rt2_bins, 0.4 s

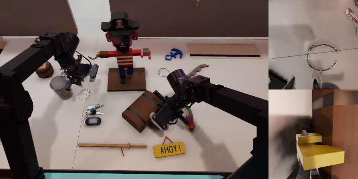R 282 -114 32, 1 37 -93, 64 71 29, 12. L 418 232 64, 2 -10 -99, -99 13 -3, 21. Camera -21 -14 690, 54 2 -84, 2 -100 -1

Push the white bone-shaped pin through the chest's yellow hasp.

0 128 128 128 128 128 127 183 128 128 128 128 128 128 197
